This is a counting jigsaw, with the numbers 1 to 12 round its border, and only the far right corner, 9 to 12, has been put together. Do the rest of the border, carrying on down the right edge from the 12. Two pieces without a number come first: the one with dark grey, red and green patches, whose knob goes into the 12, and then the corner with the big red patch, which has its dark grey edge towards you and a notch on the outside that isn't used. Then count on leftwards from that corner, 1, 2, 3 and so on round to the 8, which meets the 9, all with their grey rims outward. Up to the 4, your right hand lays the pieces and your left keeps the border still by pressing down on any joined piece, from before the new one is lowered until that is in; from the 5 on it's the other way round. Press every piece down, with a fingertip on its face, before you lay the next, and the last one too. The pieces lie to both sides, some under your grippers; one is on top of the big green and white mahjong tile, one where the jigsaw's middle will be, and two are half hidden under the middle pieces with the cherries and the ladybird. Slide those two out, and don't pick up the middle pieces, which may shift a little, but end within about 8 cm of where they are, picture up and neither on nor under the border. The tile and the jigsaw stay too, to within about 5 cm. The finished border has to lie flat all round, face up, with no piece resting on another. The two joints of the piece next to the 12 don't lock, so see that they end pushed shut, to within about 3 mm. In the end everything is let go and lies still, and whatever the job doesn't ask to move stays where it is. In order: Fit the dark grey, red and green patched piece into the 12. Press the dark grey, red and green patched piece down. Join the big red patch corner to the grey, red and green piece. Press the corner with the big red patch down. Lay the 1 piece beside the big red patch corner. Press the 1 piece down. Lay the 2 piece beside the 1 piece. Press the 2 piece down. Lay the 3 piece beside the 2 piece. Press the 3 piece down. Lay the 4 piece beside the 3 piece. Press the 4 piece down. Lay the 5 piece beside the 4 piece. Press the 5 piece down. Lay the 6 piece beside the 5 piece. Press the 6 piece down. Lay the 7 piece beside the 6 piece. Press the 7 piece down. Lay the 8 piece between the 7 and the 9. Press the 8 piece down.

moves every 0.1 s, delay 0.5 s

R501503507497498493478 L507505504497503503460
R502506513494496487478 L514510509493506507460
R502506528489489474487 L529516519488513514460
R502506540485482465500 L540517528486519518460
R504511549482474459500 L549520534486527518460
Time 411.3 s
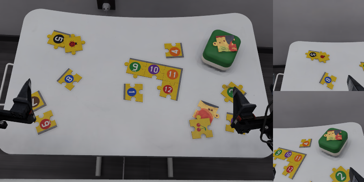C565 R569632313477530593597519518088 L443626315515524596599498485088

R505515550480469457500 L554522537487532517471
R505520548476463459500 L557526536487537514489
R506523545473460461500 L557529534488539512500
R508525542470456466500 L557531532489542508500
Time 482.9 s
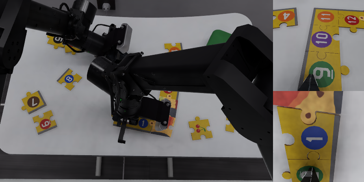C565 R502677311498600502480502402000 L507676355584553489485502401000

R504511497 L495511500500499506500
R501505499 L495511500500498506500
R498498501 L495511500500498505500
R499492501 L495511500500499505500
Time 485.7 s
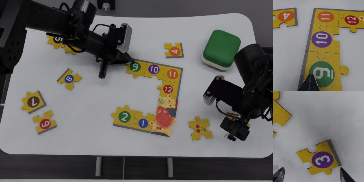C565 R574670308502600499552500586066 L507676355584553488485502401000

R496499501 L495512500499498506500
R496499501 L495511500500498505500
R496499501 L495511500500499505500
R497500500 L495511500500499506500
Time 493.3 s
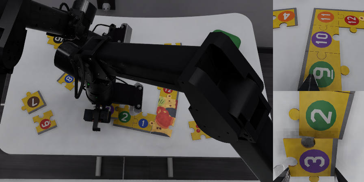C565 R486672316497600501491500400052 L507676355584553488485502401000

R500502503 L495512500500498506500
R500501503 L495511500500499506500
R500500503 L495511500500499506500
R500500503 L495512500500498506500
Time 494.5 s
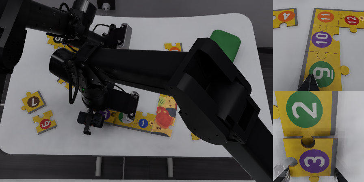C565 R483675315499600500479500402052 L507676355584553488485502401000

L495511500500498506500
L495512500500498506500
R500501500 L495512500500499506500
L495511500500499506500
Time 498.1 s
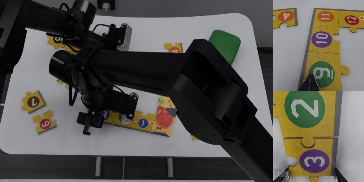C565 R483677316498600501478501402052 L507676355584553489485502401000

R498499495 L495511500500499506500
R498493495 L495512500500499506500
R499487496 L495511500500498506500
R503487499 L495511500500498506500
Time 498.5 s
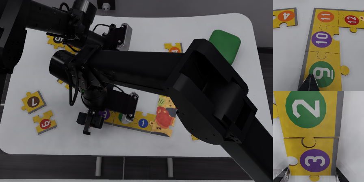C565 R483677316498600502478502403060 L507676355584553489485502401000

R506488503501501501500 L495512500500498506500
R509491503501501501500 L495512500500499506500
R511493503 L495511500500499506500
R508494504501500501460 L495511500500498506500
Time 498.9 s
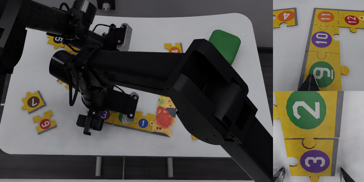C565 R483677315500600501478501402065 L507676355584553489485502401000

R504496505501500502460 L495511500500498506500
R500499506501500502460 L495512500500498506500
R498501506502500502467 L495512500500499506500
R496502506502500502480 L495511500500499506500
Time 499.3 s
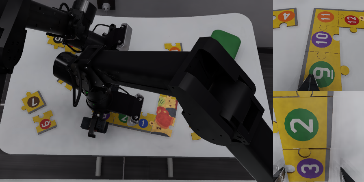C565 R487676313502600499478500402065 L507676355584553489485502401000

R497504504 L495511500500498506500
R499506504 L495512500500498505500
R500509503 L495512500500498505500
R501511502 L495511500500499506500
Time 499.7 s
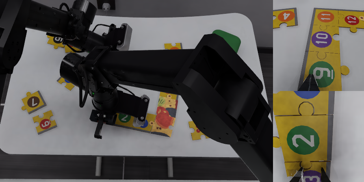C565 R490677313502600499478499402013 L507676355584553489485502401000

R502513502 L495511500500499506500
R503514501 L495512499499498506500
R502514501 L495512500500498505500
R502514502 L495511500500499505500
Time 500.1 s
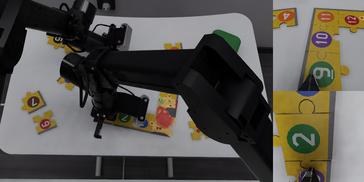C565 R490677313502600499478499402000 L507676355584553489485502401000

R502514502 L495511500500499506500
R502514502 L495511500500498506500
R502514502 L495512500500498506500
R502513502 L495512500500498506500
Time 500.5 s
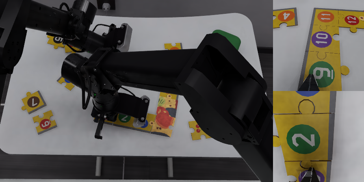C565 R490677313500600500478500402000 L507676355584553489485502401000

R502513502 L495511500500499506500
R502513501 L495511500500499506500
R502514501 L495512500500498506500
R502514502 L495511500500498505500
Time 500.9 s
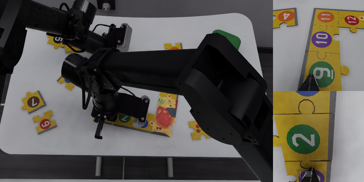C565 R490677313500600500478500402000 L507676355584553489485502401000

R502513502 L495511500500498506500
R502513501 L495512500500499506500
R502514502 L495512500500499506500
R500506504 L495511500500498506500
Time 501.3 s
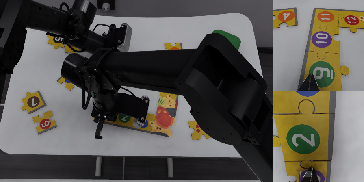C565 R490677313500600500478500402000 L507676355584553489485502401000

R497498505 L495511500500498506500
R497492505 L495512500500498506500
R498486505 L495512500500499506500
R507483507501494501540 L495511500500499506500
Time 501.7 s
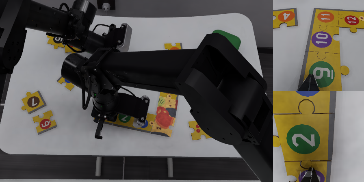C565 R490677313500600500478500402000 L507676355584553489485502401000

R518481509501487501540 L495512500500498506500
R537481517502471502540 L495512500500498506500
R551485523502459502536 L495511500500498506500
R557489531502449502523 L495511500500499506500
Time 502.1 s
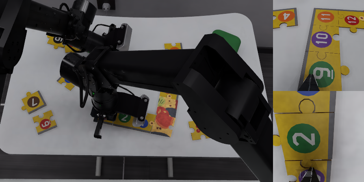C565 R490677313501600499478500402000 L507676355584553489485502401000

R557491537502444503510 L495512500500499506500
R551493544503441503500 L495512500500498506500
R545493550503440503500 L495511500500498506500
R536494559503440502500 L495511500500498506500
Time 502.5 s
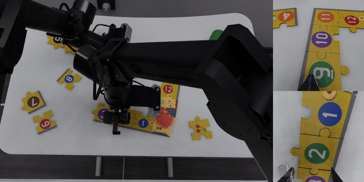C565 R497673314502600498494499400043 L507676355584553489485502401000

R532495566502440501500 L495512500500499506500
R526497563501444500500 L495512500500499506500
R522497559501449500500 L495511500500498506500
R514496543501462500500 L495511500500498506500
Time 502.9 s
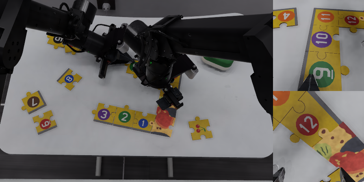C565 R523671328502600498561498421066 L507676355584553489485502401000

R509496529501474500500 L495512500500499506500
R503496514500487500500 L495512500500499506500
R501496508501494501500 L495511500500498506500
R501496505 L495511500500498506500
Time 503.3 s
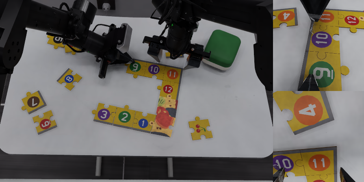C565 R534670349500600500595500470066 L507676355584553488485502401000

R501495506 L495511500500498506500
R501495506 L495512500500499506500
R500495505 L495512500500499506500
R500496505 L495511500500498506500
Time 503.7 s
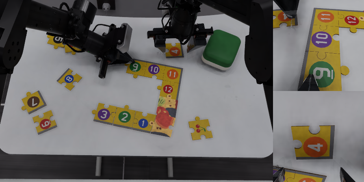C565 R537671360500600499600500506066 L507676355584553488485502401000

R499496505 L495511500500498506500
R499496504 L495511500500498506500
R499497502 L495512500500499506500
R500498501 L495512500500499506500
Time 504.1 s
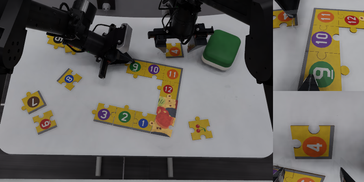C565 R538671360500600498600500507066 L507676355584553488485502401000

L495511500500498506500
L495511499500498505500
L495512500500498506500
L495511500500499506500
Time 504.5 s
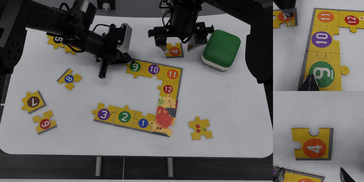C565 R538670361500600499600500507066 L507676355584553488485502401000

L495512500500499506500
R500507500 L495511500500498506500
R500513501500501499500 L495511500500498505500
R500516500 L495512500500499505500
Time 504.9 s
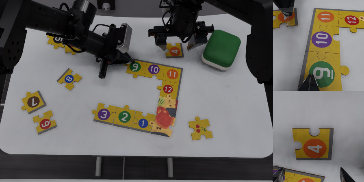C565 R538670361499600500600501507066 L507676355584553489485502401000

R501514499 L495511500500499506500
R501513498 L495511500500498506500
R501512499 L495512500500498506500
R501514498 L495512500500498506500
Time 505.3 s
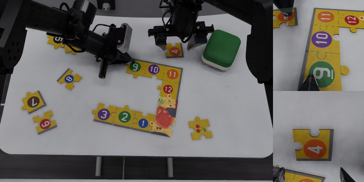C565 R537670362499600501600501507066 L507676355584553489485502401000

R502512498 L495511500500499506500
R502512498 L495511500500499506500
R502513498 L495512499500499506500
R502512498 L495511500500498505500
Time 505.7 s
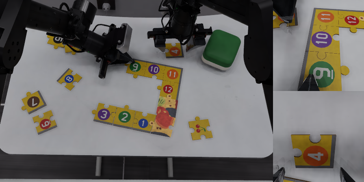C565 R537673362499600501600501507066 L507676355584553489485502401000

R502509498 L495511500500498505500
R502506498 L495512500500499506500
R502505498 L495511500500499506500
R502505498 L495511499500498506500
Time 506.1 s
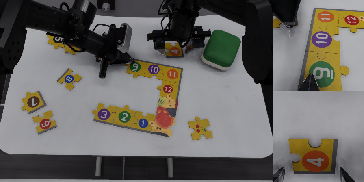C565 R537676362499600501600501507066 L507676355584553488485502401000

R502505498 L495512500500498506500
R502505498 L495512500500498506500
R502504498499500499478 L495511500500499506500
R502504498499500500478 L495511500500499506500
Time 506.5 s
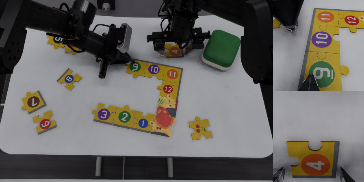C565 R537677362499600501600501507066 L507676355584553488485502401000

R501504498499500500487 L495512499500498506500
R500503498499500500493 L495512500500498505500
R500503498499500500493 L495511500500498506500
R500503498499500500493 L495511500499499506500
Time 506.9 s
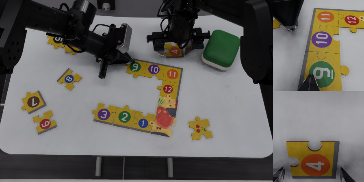C565 R537677362500600501600500507062 L507676355584553489485502401000

R500503498 L495512500499499506500
R500503498 L495511500500498506500
R500503498 L495511500500498505500
R500503498 L495511500500499505500
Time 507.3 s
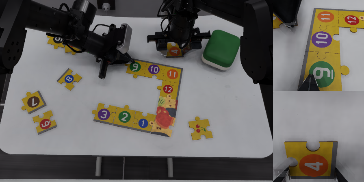C565 R537677362500600501600500507052 L507676355584553489485503401000

R500503498 L495511500500499506500
R500503498 L495511500500498506500
R500503498 L495511500500498505500
R500503498 L495512500500499505500
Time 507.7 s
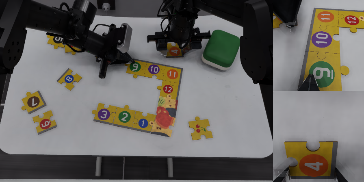C565 R537677362500600501600500507052 L507676355584553488485502401000

R500503498 L495512500500499506500
R500503498 L495511500500498506500
R500503498 L495512500500498506500
R500503498 L495511500500498506500
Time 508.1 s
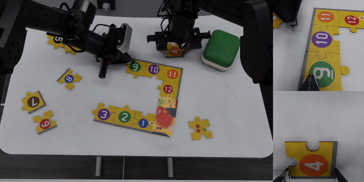C565 R537677362500600501600500507052 L507676355584553488485502401000

R500503498 L495512500500499506500
R500503498 L495512500500499506500
R500494498 L495511500500498506500
R500486498 L495511500500498505500
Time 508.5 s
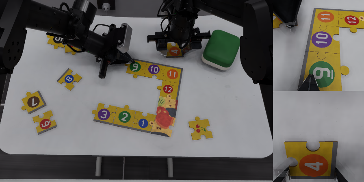C565 R537677362500600501600500507052 L507676355584553488485502401000

R498484488 L495512500500498506500
R494483481 L495511500500499506500
R485483465 L495511500500499506500
R478484452503500502490 L495512500500498506500
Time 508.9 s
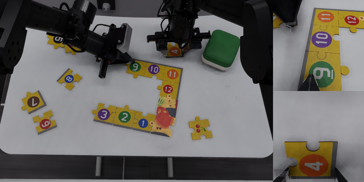C565 R537677362500600501600500507052 L507676355584553488485502401000

R471487444504500502490 L495511500500498505500
R468489445504501503490 L495511500500498505500
R463491452504521503490 L495512500500499506500
R460491457504542502490 L495512500500499506500
